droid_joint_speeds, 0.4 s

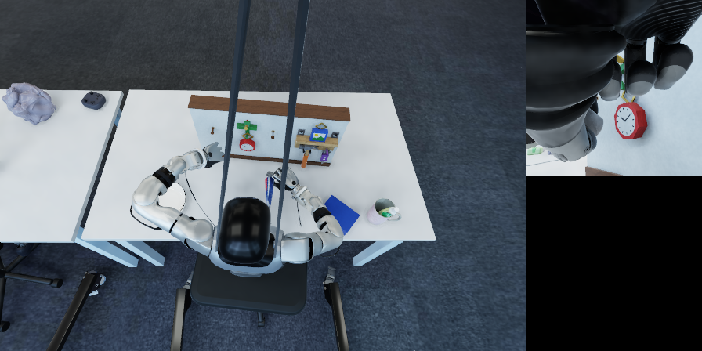R joints -22 -47 46 13 -39 -27 -36, 317 -44 113, 3 86 -50, 44 44 78, 16, tips -41 78 127, -38 107 127, -32 75 77, -47 78 73, -57 81 60. L joints -78 83 -82 -8 27 -22 -19, 329 175 179, 13 25 -96, 61 -79 -12, 55, tips 10 65 135, 7 134 131, 14 81 76, 29 84 75, 42 84 66. Camera -196 -47 1057, 48 3 -88, 9 -100 2

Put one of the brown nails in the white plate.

[0.02, 0.01, -0.03, -0.01, -0.01, 0.01, 0.01, 1.00, 0.000, 0.000, 0.000, 0.000, 0.000, 0.000, 0.000, 0.000, 0.000, 0.000, 0.000, 0.000, 0.000, 0.000, 0.000, 0.17, 0.04, 0.00, 0.15, 0.79, 0.03, 0.90, 0.30, 0.000, 0.000, 0.000, 0.000, 0.000, 0.000, 0.000, 0.000, 0.000, 0.000, 0.000, 0.000, 0.000, 0.000, 0.000]
